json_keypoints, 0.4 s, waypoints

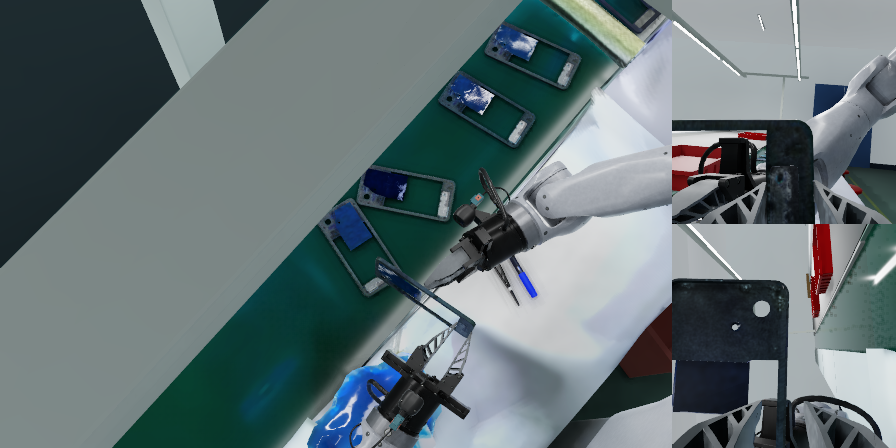R 377 -12 167, 26 96 6, -9 8 -99, 20. L 297 24 212, 10 -96 25, -99 -8 9, 22. Camera 331 253 1390, 17 -19 -97, -75 -66 0
{"right": {"points": [345.3, -127.8, 160.4, 378.5, -13.9, 187.2, 375.1, -10.6, 147.7]}, "left": {"points": [284.6, 139.3, 181.2, 276.1, 22.1, 213.6, 318.0, 25.6, 209.7]}}

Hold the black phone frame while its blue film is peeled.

{"right": {"points": [350.6, -101.3, 164.7, 384.3, 12.7, 190.7, 380.6, 15.8, 151.0]}, "left": {"points": [284.8, 139.1, 181.5, 287.3, 22.8, 212.8, 307.2, 24.5, 211.0]}}
